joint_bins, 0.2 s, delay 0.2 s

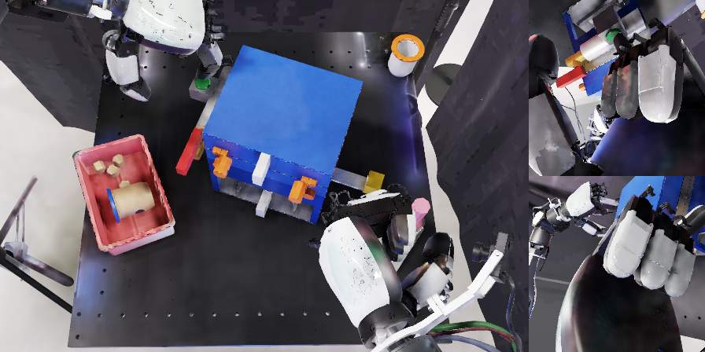R joints -45 -48 9 -120 -64 -24, 339 -172 173, 54 -46 -70, -65 -76 0, 54, tips 30 111 74, 32 30 81, 25 75 6, 39 75 -6, 52 74 -22. L joints 3 -88 121 120 -70 -32, 534 100 146, -35 -10 -93, 40 -92 -5, 61, tips 21 -111 72, 20 -25 75, 23 -72 9, 39 -70 -3, 56 -67 -12. Camera 149 -8 721, 40 -1 -92, 0 -100 1

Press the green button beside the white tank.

128 128 128 128 128 128 162 128 128 128 128 128 128 128 128 128 128 128 128 128 128 128 114 131 125 140 123 117 161 128 128 128 128 128 128 128 128 128 128 128 128 128 128 128
